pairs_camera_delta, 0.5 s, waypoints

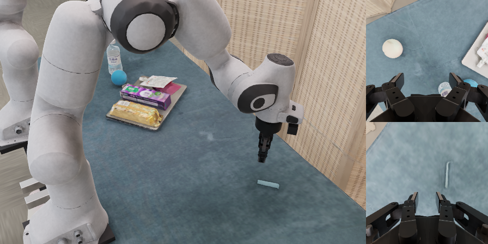R 244 95 1141, 0 77 64, -28 61 -74, 32. L -173 -422 1594, 0 77 64, 12 63 -77, 80. Camera 890, 0 -77 -64

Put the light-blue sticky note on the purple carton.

R: position x=+9 y=+7 z=-6 rotation rx=+0.0 ry=-0.4 rz=-0.3 grip=-1 | L: position x=+0 y=+0 z=+0 rotation rx=-0.1 ry=+0.1 rz=+0.0 grip=+1
